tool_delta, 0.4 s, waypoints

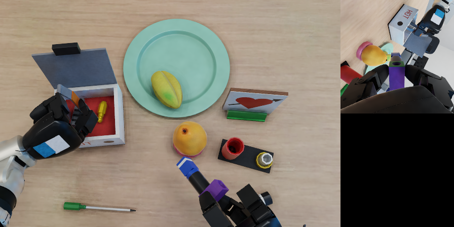R 57 575 18, -57 35 74, -52 -85 0, 23, tips -7 65 133, -8 96 127, -46 39 61. L -212 627 195, -3 46 89, 100 -2 4, 36, tips 4 63 125, 5 108 132, 44 45 57. Camera 728, -2 96 27, 100 2 0

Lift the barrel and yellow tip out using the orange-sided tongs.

R500500500500500500479t500500500i500500500 L495500501500499502464t499504499i499496499
